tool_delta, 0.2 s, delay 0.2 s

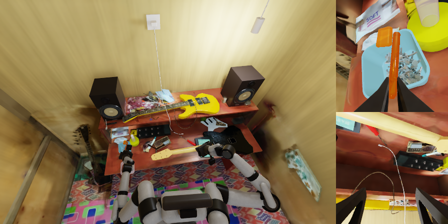R 236 918 429, -29 78 55, -88 1 -48, 63. L -377 1145 501, -32 52 79, 88 46 5, 10. Camera 1228, 0 77 64, 100 0 0

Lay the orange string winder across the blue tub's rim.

R500500500500500500501 L493500504501500500494
